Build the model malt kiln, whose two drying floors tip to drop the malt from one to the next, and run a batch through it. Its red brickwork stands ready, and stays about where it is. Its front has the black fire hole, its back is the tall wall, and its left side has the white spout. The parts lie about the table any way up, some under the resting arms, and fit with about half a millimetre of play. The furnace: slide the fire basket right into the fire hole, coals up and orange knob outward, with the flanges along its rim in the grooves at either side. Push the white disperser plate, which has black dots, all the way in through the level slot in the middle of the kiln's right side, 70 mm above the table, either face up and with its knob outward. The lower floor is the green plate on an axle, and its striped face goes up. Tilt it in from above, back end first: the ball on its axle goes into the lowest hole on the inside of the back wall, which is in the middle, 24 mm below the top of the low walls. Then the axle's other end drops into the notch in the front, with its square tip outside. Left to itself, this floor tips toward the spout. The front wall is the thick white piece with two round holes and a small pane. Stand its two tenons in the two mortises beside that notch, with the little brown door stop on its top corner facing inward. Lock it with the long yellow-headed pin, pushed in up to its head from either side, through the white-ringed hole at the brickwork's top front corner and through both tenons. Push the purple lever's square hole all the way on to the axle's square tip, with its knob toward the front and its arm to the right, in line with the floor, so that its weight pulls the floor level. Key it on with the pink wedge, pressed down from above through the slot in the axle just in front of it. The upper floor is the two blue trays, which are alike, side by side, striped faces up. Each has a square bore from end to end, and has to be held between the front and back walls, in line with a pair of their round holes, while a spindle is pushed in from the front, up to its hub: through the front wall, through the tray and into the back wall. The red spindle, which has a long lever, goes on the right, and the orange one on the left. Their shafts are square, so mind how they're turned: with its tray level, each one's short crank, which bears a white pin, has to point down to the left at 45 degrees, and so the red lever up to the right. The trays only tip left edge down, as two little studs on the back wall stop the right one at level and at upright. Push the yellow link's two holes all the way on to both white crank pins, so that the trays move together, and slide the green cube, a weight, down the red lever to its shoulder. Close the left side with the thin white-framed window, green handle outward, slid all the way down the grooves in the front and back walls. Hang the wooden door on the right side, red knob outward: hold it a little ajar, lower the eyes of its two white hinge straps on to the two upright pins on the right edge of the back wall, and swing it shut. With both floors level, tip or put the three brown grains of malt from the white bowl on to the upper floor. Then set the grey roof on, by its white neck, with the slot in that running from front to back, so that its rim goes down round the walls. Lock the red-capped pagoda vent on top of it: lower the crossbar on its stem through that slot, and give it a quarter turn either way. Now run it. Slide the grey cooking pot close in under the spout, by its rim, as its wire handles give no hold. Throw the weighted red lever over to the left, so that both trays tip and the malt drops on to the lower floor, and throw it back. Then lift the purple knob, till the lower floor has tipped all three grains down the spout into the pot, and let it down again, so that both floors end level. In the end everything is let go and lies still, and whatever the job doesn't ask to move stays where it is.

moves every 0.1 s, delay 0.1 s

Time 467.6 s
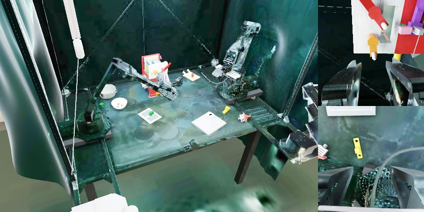C538 R599694538495600500562503421055 L497683553460503592509600501037

R519541490501491497500 L503504493504500495500
R514530492501494497500 L504504493503501497500
R513529494502495497500 L503505497502501498500
R513531495502496497500 L503505499
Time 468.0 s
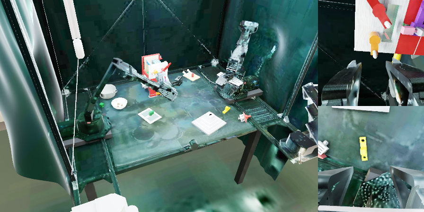C538 R604704535497600499568501427055 L496683552459502591514599504037

R514532495502495497500 L502505501
R513528496501495498500 L501505502501502499500
R510521498501497498500 L501506502
R507518500502499498500 L500504503
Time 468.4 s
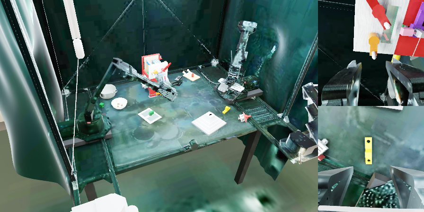C538 R607713533498600498573501431055 L496684553460502592515599505037

R505518501502500498500 L500503503501501499500
R504517501 L500502503
R504515502 L500501503
R504514502503500498500 L500501502
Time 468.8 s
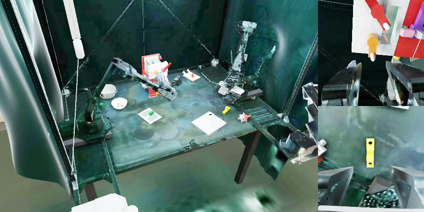C538 R608717533498600498573500431055 L495684554460502592516599505037

R505513502503500498500 L500501502501500499500
R505514502 L500500502
R504512502
R504509503
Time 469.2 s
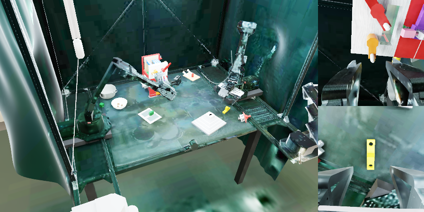C538 R608720533498600499573501432055 L495684555459502591516599505037

R504506503
R503505502 L502500499
R504505503 L502500499
R504505502 L502501499
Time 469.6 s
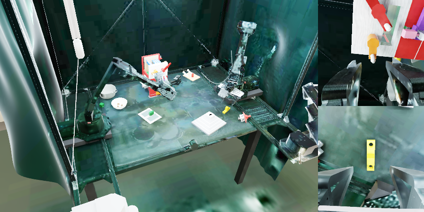C538 R608720533499600499573501432055 L495684556459501591516598506037

R503504502
R502503501
R500501500
hold
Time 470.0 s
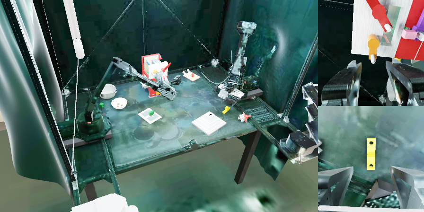C538 R609721533500600501573501431055 L495684556460501591517598506037

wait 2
L499501503500501501493
L498500505500501502493
L497501506500500503495
L495500507499499503500
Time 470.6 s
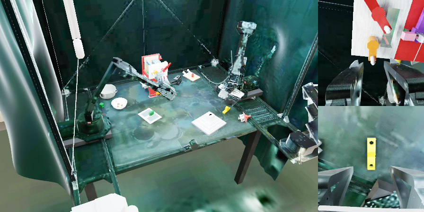C538 R609721533500600501573501431055 L495684556461501592516598506031

L494501509499499504500
L494501509499499504500
L494500509499500504500
L494500509498500505500
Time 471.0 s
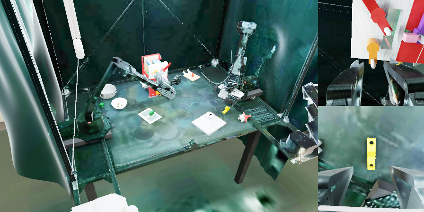C538 R609721533500600501573501431055 L495684558461500592514599505030

L494499508498499504500
L493498509499499503500
L493498509499499503500
L494497509499499503500
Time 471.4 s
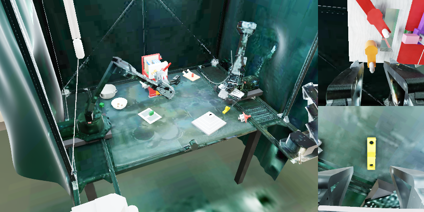C538 R609721533500600501573501431055 L494685561461500592510599504030

L494497509
L493497509
L493497509
L492496510
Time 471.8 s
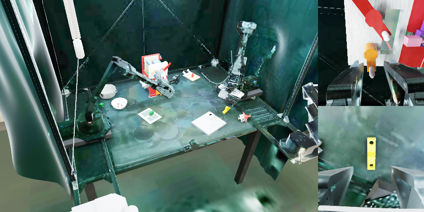C538 R609721533500600501573501431055 L493685563461500592509600504030

L493496510
L493496510
L494496507
L495495504
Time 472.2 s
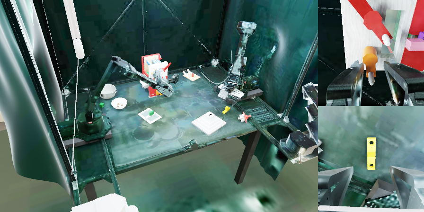C538 R609721533500600501573501431055 L492685566461500592508600503030

L496495502
L496495502
L495496502
L497497501
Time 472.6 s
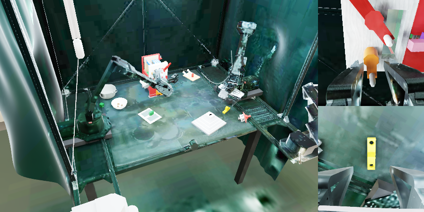C538 R609721533500600501573501431055 L491685566461500592508600503030

L498498501
hold
hold
hold
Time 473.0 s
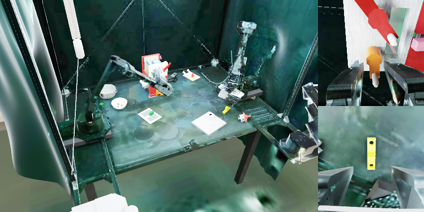C538 R609721533500600501573501431055 L491684566460500592508600503030

hold
L500500500500500500470
L500500500500500500470
L500500500500501500484
L500501500500501500488
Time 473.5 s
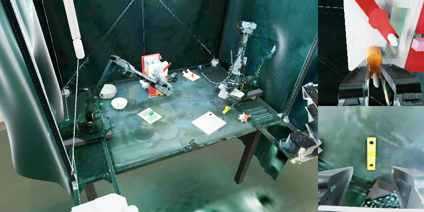C538 R609721533500600501573501431055 L491684567461500592508600503013

L500500500500500500488
L501501500500500500488
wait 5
L501502500502500495490
L500503500504500489490
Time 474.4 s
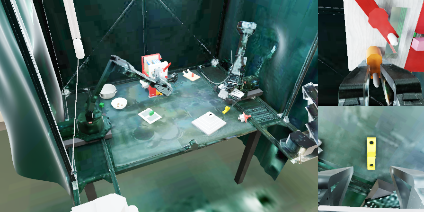C538 R609721533500600501573501431055 L491684567461500592510599504013

L501503500506500486490
L501504501506500486490
L501505500506500486490
L502505500506500486490
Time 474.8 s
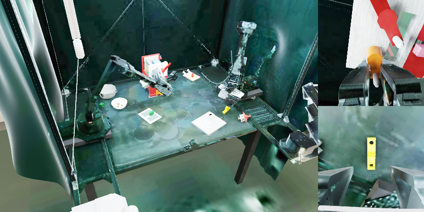C538 R609721533500600501573501431055 L491685567461501592528595511012

L502505500506500486490
L501504501506500486490
L501505501506500486490
L502505501505500486490
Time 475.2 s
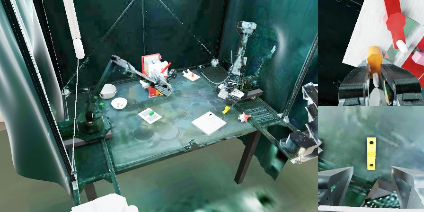C538 R609721533500600501573501431055 L491686567462501592545588518012

L502504501506499486490
L502505501506499486490
L502504501506500486490
L502504501505500486490
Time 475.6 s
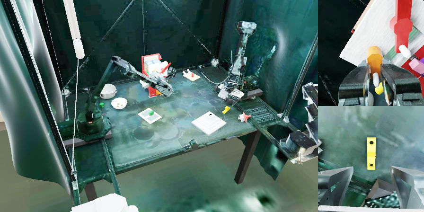C538 R609721533500600501573501431055 L492687567462501592560576524012

L502503501503500492490
L501503501502500497490
L501502501
L501503501
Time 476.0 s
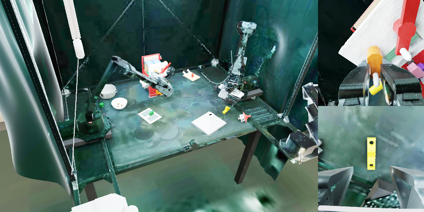C538 R609721533500600501573501431055 L492688567462501592565571526012

L501502501
L501502501
hold
hold
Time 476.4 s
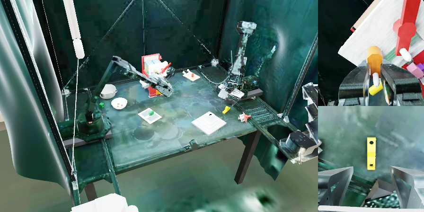C538 R609721533500600501573501431055 L492688567462500592565571527012

hold
hold
R500503500500500500480 L500501500499500500532
R500506500499500500480 L500501500499500500532
R501505501500500500489 L499500500500500500525
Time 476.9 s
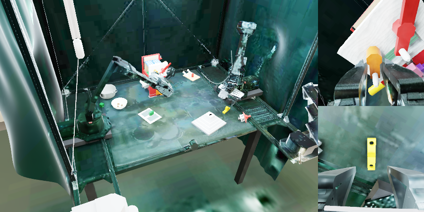C538 R609722533499600500573501432036 L492688567462501592566571527037

R501507502 L499500499500499500506
R501509503
R501507503
R501507503
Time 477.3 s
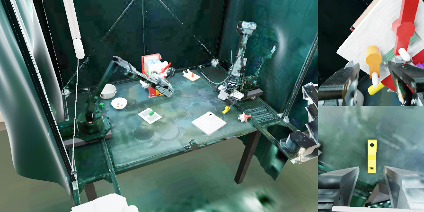C538 R609724533499600500573500432036 L492688567461501592565571527043

R500508503
R500507503
R500507503
R500508503
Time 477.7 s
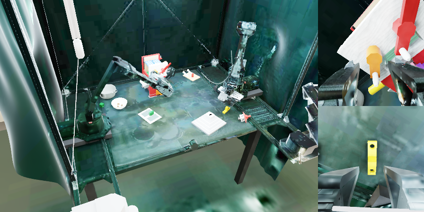C538 R609726533499600500573500432036 L492688567461501592565571527043

R500506503
R500507503
R501509504
R500510504
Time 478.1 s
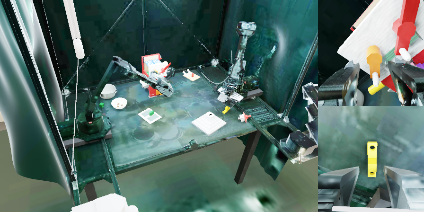C538 R609728533499600500573500432036 L492688567461501592565571527043

R500510504
R500510503
R501510504
R501507503
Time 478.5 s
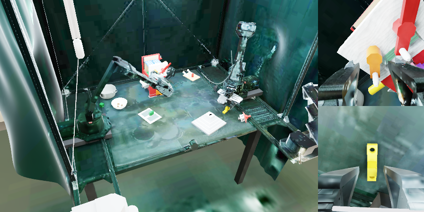C538 R609731533499600500573500431036 L492688567461501592565571527043

R501504504
R501502503
R501502504
R501502504
R501502504
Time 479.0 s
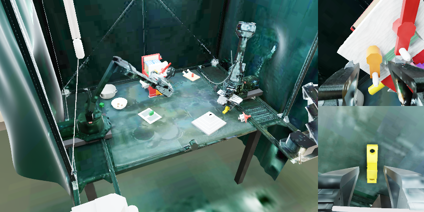C538 R609732533500600500573500431036 L492688567461501592565571527043

R500501503
hold
hold
hold
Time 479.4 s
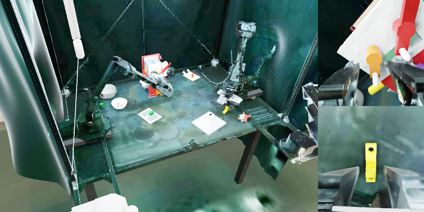C538 R609732534500600501573501431036 L492688567461501592565571527043

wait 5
R500500499500499501465
R500500499500499500465
R501500499500500500479
R501500500500500500488
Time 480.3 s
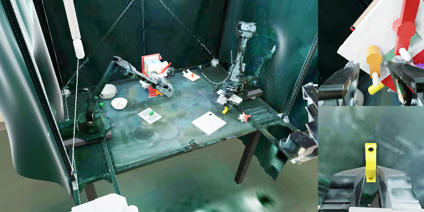C538 R609732534499600501573501432013 L492688567461501592565571527043

R501500499500499500488
R500500499500500500488
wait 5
R500493500 L503500493
R500486500 L506500486
R494481497501499502490 L511493477499503502500
R487479494502499503490 L514486471498505504500
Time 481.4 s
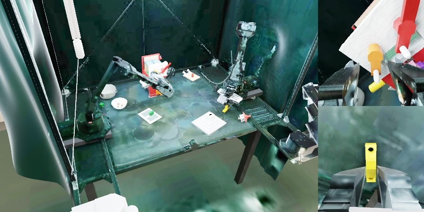C538 R609729535500600503573502432013 L493688564461500592564572527043

R481481493504499504490 L511472478495508505500
R477482493505499505490 L506460489494509506500
R475484494505500505490 L502456496493509506500
R472487496506501506490 L500456499493509507500
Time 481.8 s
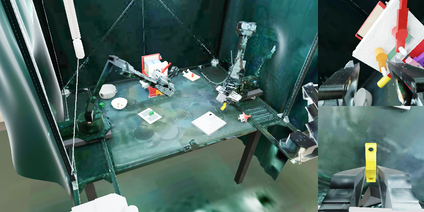C538 R603724534495599510575511434013 L497677559469504595559579516043

R469489497507501507490 L500455499493510508500
R469490496507501507490 L500459498493510507500
R467490496508501507490 L501459498493510507500
R466490497508501507490 L501459497492511508500
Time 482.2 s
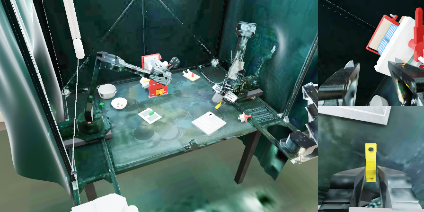C538 R594721534488597520574523436013 L497663560479511597550586502043

R468491498507501506490 L502462497493510507500
R464489499508502507490 L502459497492511507500
R459487499510502509490 L503457498491513508500
R469489499507501507490 L502468498494509504500
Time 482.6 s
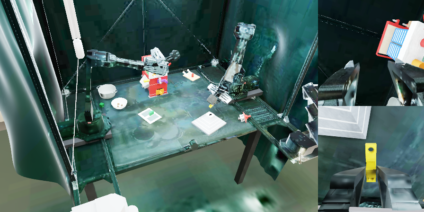C538 R583719533481593532571536440013 L497650559489519597536592486043

R468489500507502507490 L502477499493509505500
R462487500508502508490 L502483500491511509500
R469489500506503507490 L501486500494509505500
R468488502506503508490 L500490501493509504500
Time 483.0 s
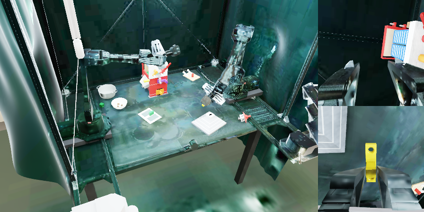C538 R573716534475587541568547444013 L498644559498528596525593474043

R463486502508503509490 L501494501491511508500
R456483504510503510490 L502496501490513510500
R454483505511504511490 L502496501489513510500
R455481506511504512490 L502497501489513510500
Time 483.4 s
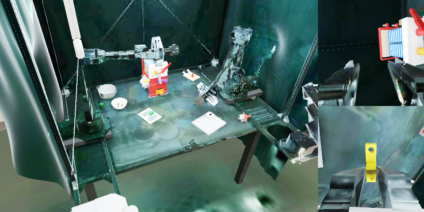C538 R561713535467579552562560449013 L498644559506540592505591460043

R456481506511504512490 L502496501489513510500
R456480507511504512490 L502496501489513510500
R457480508511505512490 L502497500489513510500
R459479508510505512490 L503497500489513510500
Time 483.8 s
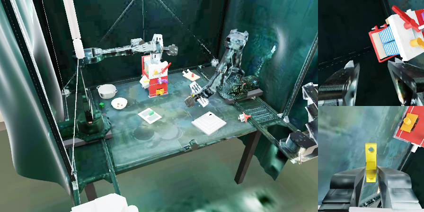C538 R547709537461565565553574458013 L499644559513554583482584448043

R460478509510505512490 L503496500488513510500
R461478509510505513490 L503496500488512510500
R462477510510505513490 L503499500488512510500
R463477510510505513490 L504502500488512511500
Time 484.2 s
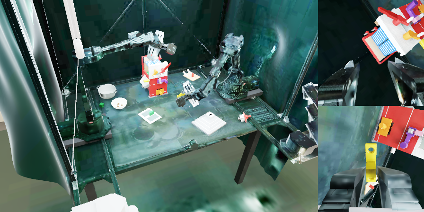C538 R535705539457551575542585467013 L499643559516567572461572442043

R464476511510506513490 L504502500488513512500
R466476511510506513490 L505506500488513512500
R467475512509506514490 L505509500488512512500
R469476512509506514490 L505517500488512512500
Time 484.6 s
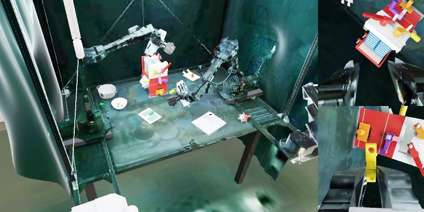C538 R524700542456534583530593478013 L500644559514579559441555441043

R470475512510505514490 L504523500488513512500
R472475513510506514490 L504529501488513512500
R473475513509506515490 L504532501488513512500
R474475515509506515490 L504534500488513512500
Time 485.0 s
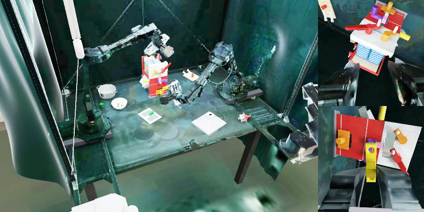C538 R515696545457517589517598489013 L500653559509589545424535446043

R476475517509505514490 L504532500489512512500
R483479514506504511490 L504521500492508507500
R486481514504503510490 L503518500493507506500
R487482514503503509490 L503517500493507506500
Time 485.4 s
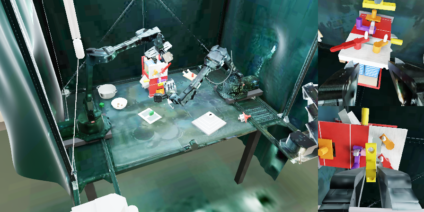C538 R509693549459504591507600498013 L501662559502594534414519453043

R487482515502503508490 L503518501493507507500
R490483513501503507490 L503512501495505504500
R493484512500502506490 L502507501497503502500
R494485511499501505490 L502506501497503502500
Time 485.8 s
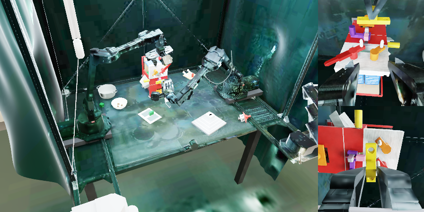C538 R506692552461500592504600501013 L501666559497596529410510458043

R494485511499501505490 L502506501497503502500
R494485513499501505490 L503506500497503501500
R495485514499501504490 L503505500497503501500
R495486514499501504490 L503505501497503501500
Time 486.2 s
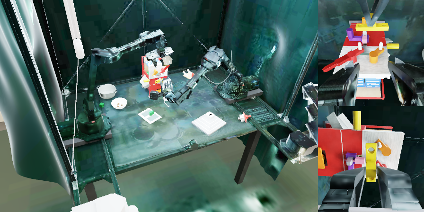C538 R504692555460500592503600501013 L501668559495596526408506461043

R496485512499501504490 L502504501
R498484509499501504490 L501502501
R499484507499501504490 L502502500
R500484506499501505490 L502501501
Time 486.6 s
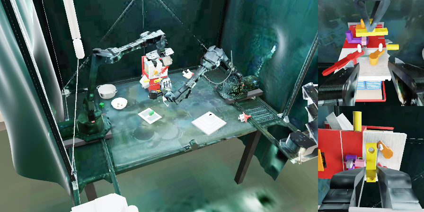C538 R504693556460500592504600501013 L501669559494597525408504462043

R500484506499501505490 L502501501
R499484506499501504490 L502501501
R500485505500501503490 L502501500
R500489504
